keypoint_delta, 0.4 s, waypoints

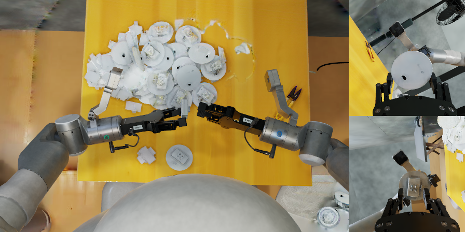R 69 1088 200, -95 5 30, 1 99 -13, 35. L 13 1103 189, 98 -10 15, -2 -87 -49, 64. Camera 1261, 0 99 17, 100 0 0

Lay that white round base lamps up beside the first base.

R468511501506479504497488502 L500499502499506503499493496
